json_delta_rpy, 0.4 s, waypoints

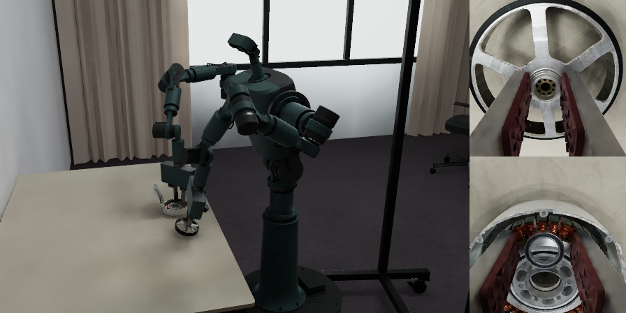R 493 -10 37, 1 0 -100, -55 83 -1, 26. L 517 185 44, 18 -24 -95, 23 95 -20, 15. Base. Camera 951 1658 844, -36 -87 -34, -92 38 0

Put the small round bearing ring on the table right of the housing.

{"right": {"position": {"x": 0.8, "y": 1.7, "z": -0.4}, "rotation": {"roll": 0.4, "pitch": 0.1, "yaw": 0.0}, "grip": 0.09}, "left": {"position": {"x": 0.0, "y": 0.1, "z": 0.0}, "rotation": {"roll": 0.0, "pitch": 0.0, "yaw": -0.1}, "grip": 0.35}}
